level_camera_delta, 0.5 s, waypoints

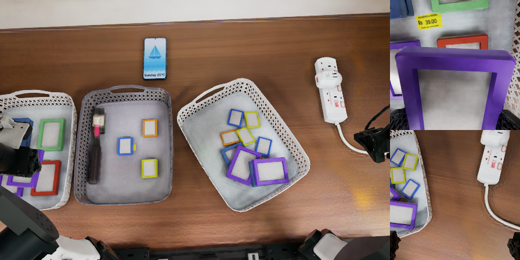R 391 643 241, -25 82 52, 95 11 28, 88. L -437 791 207, -2 100 5, 100 3 -9, 65. Camera 905, 0 93 36, 100 1 0

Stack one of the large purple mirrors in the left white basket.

R500500500500500500500 L415543488501484505460
